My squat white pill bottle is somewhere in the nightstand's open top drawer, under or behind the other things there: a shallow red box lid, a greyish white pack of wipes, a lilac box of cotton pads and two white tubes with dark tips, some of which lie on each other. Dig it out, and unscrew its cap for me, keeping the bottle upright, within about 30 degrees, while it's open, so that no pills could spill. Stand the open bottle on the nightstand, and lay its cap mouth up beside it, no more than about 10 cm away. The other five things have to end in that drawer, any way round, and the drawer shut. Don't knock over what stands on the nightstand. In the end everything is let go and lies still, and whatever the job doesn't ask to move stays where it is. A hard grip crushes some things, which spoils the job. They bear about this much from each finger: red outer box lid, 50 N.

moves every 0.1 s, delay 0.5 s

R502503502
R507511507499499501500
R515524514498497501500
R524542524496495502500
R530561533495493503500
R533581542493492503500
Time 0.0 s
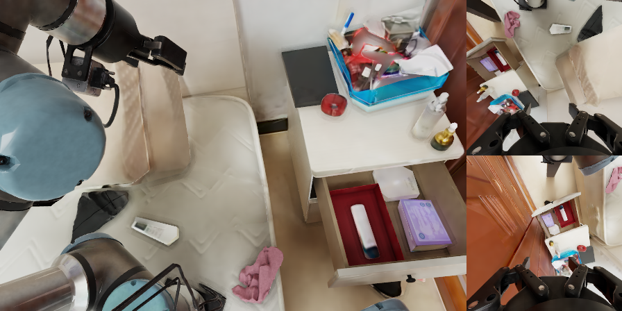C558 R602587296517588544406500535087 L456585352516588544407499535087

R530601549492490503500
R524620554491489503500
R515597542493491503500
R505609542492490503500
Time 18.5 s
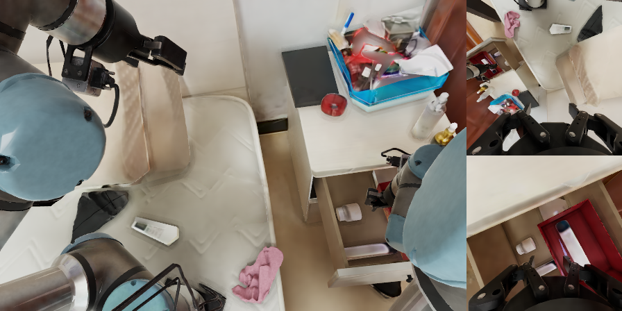C558 R572706322504600508591499458068 L456585352516588544407499535087

R487509506505524499500
R487512506504521499500
R488514506504519499500
R488516506504519499500
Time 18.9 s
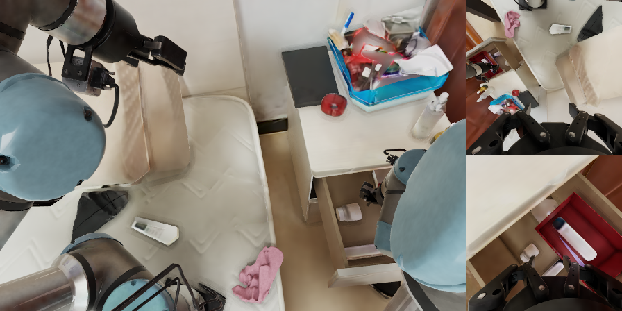C558 R569707323508599512576501435068 L456585352516588544407499535087

R490514506503516499500
R490515506503515499500
R490516507503515500500
R490518507503515500500
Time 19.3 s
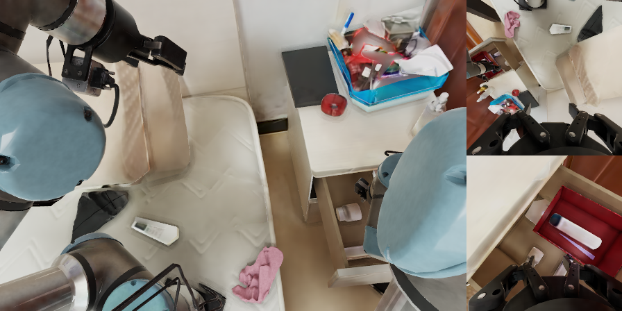C558 R566709325512598513560503420068 L456585352516588544407499535087

R489518508503515500500
R492514506503512500500
R492514506503511499500
R492513505503510499500
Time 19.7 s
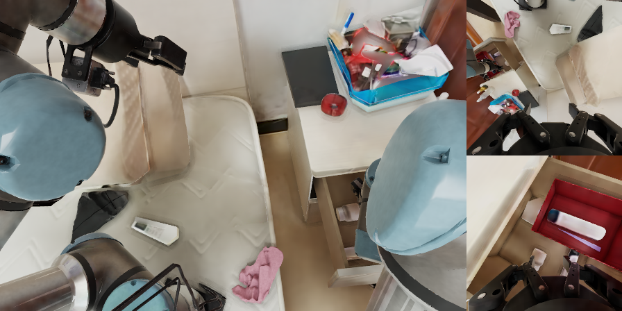C558 R563713326515598514549505413068 L456585352516588544407499535087

R492513505502510499500
R492513505502510499500
R493512505502510500500
R493512505502509500500
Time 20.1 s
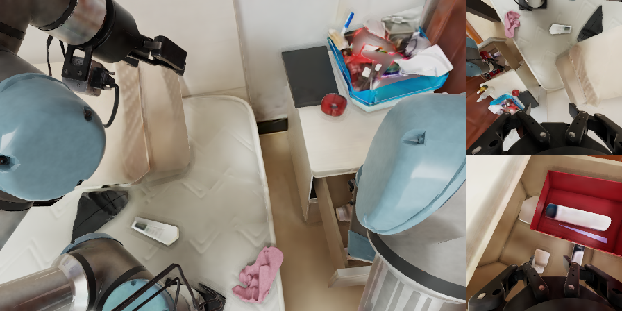C558 R561717328516598514538507408068 L456585352516588544407499535087

R494510504502507500500
R495509504502507500500
R495508504501506500500
R495507503501506500500
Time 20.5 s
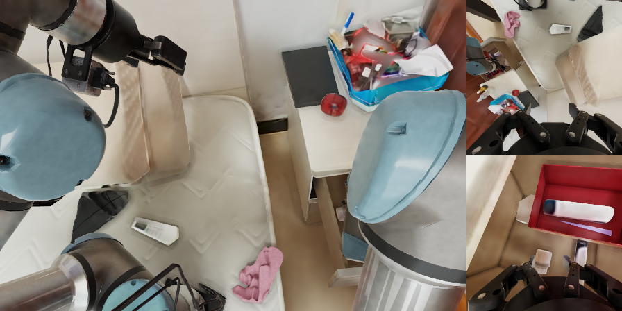C558 R560720329518597514530508405068 L456585352516588544407499535087

R495507503501505499500
R496506503501505499500
R496506503501504499500
R497505503501504500500
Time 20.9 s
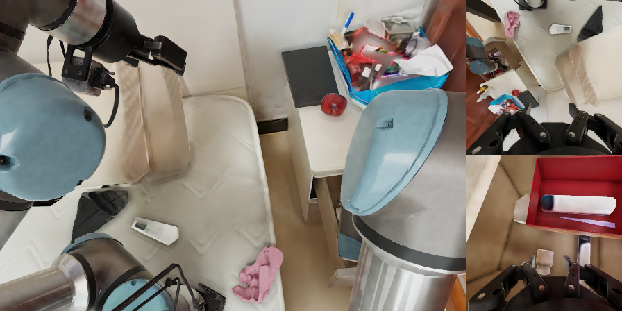C558 R558723330519597514523510403068 L456585352516588544407499535087

R497505502501503500500
R497504502501503500500
R497504502501503500500
R497504502
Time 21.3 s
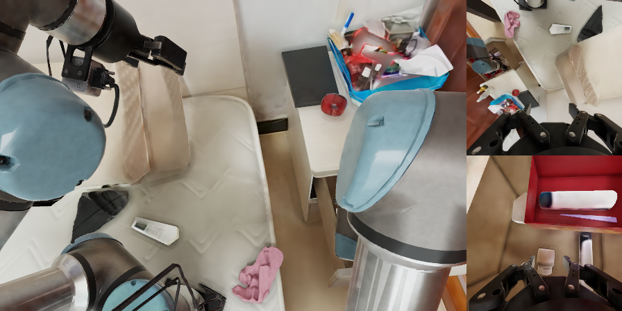C558 R557724330521597514518510402068 L456585352516588544407499535087

R497504502501503500500
R497503502
R497503502501503500500
R497503502
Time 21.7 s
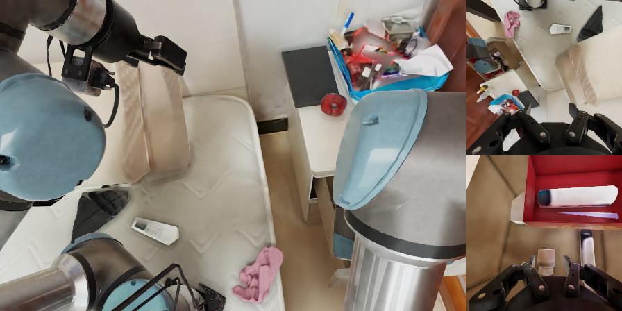C558 R557725331521597514515511402068 L456585352516588544407499535087

R497503502501503500500
R497504502
R497504502
R498503501
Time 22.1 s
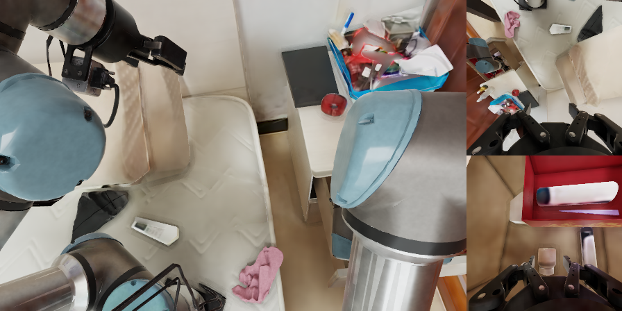C558 R557726331521597514513511401068 L456585352516588544407499535087

R498502501
hold
hold
hold
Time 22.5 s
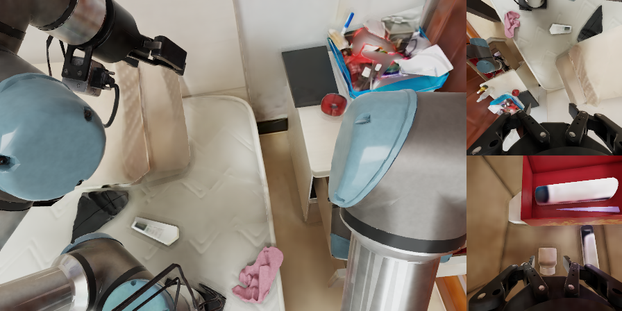C558 R556727331522597514511512401068 L456585352516588544407499535087

R500503501
R501507502
R502510502
R503511502
R503512502
R503511502
R503511502
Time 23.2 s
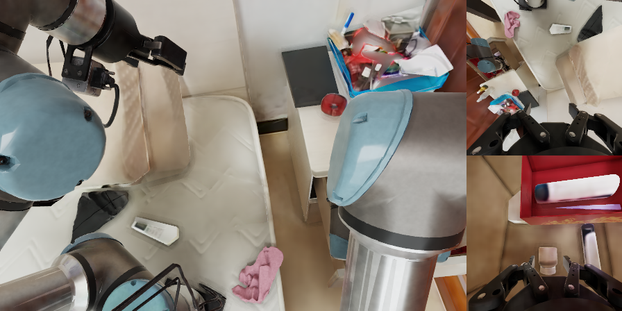C558 R556728331522597514510512401068 L456585352516588544407499535087

R503510502
R503509502
R502508501
R502507501
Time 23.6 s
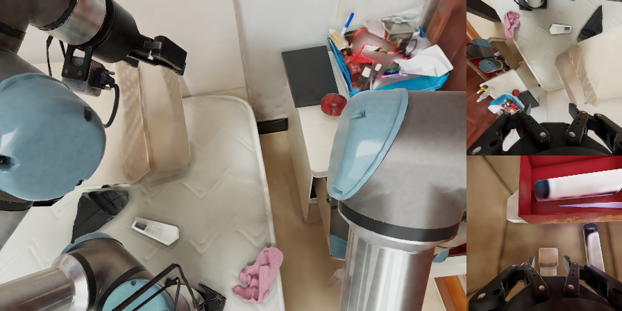C558 R556731332522597514511512401068 L456585352516588544407499535087

R502507501
R502505501
R502505501
R502504501
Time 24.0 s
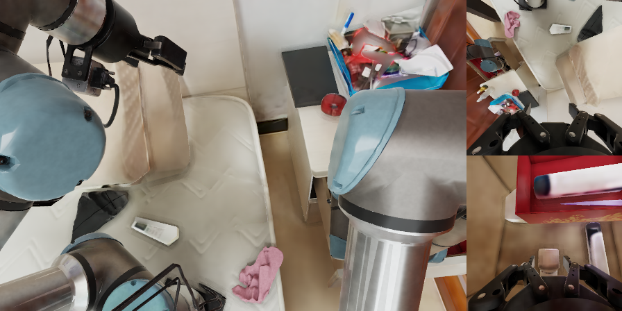C558 R557733332522597514511512401068 L456585352516588544407499535087

R501504501
R501504501
R501504501
R501504500
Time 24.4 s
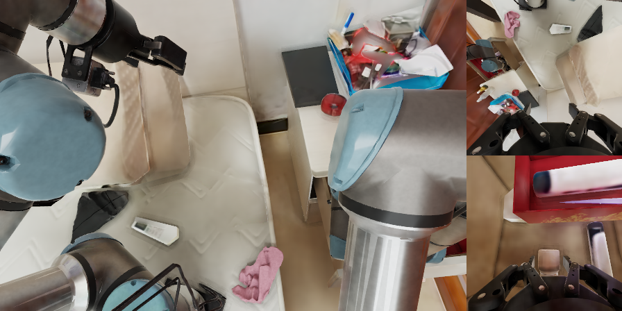C558 R557735333522597514511512401068 L456585352516588544407499535087

R502504500
R502504500
R502504501
R501504501
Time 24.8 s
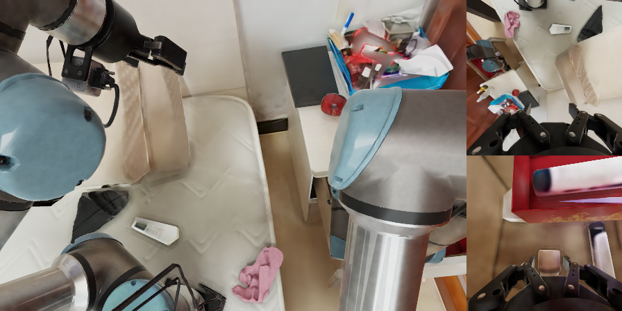C558 R557735333522597514511512401068 L456585352516588544407499535087

R501504501
R501504501
R501503500
hold
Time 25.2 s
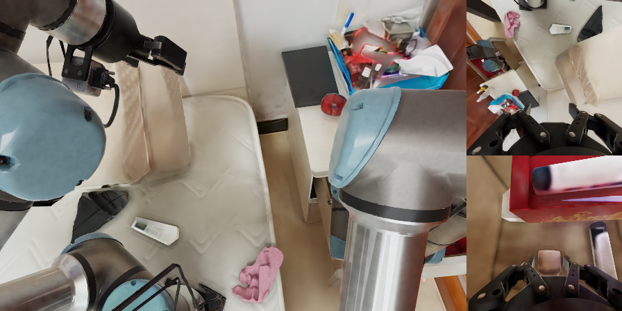C558 R558736333522597514511512401068 L456585352516588544407499535087

hold
hold
hold
R501500500500501500460
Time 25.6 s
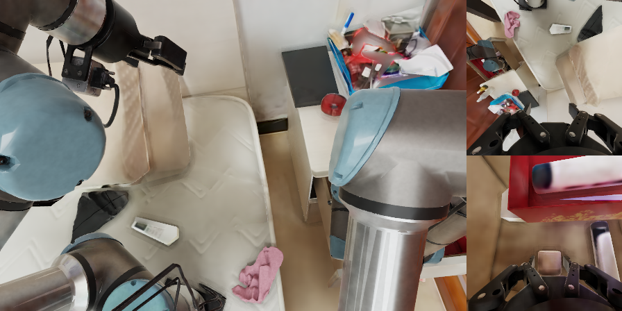C558 R558737333522597514511512401068 L456585352516588544407499535087

R500500500500501500460
R500500500500501500460
hold
R500500500500500500460
R499498499500500500460
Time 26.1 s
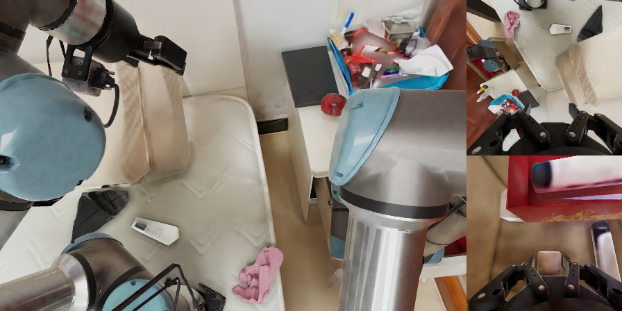C558 R558738333522597514511512401068 L456585352516588544407499535087

R500498499500500500460
R499498499500500500460
R500498500
R500498500
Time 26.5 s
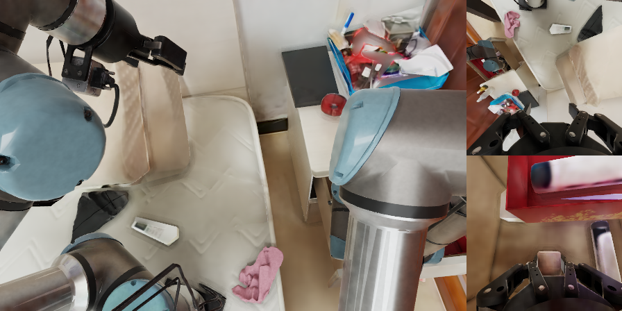C558 R558738333522597514510512401052 L456585352516588544407499535087

R500498501
R500498501
hold
hold
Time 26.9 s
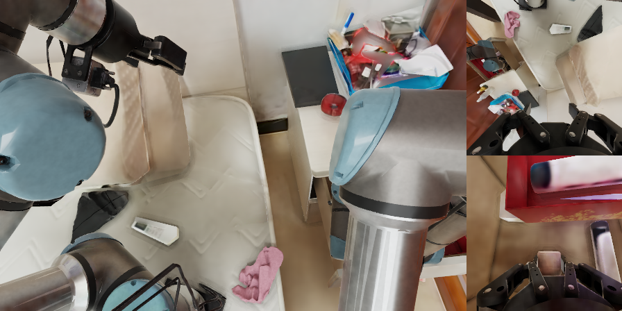C558 R558738333522597514510512401051 L456585352516588544407499535087

hold
hold
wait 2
R500492497
R500483494500501501490
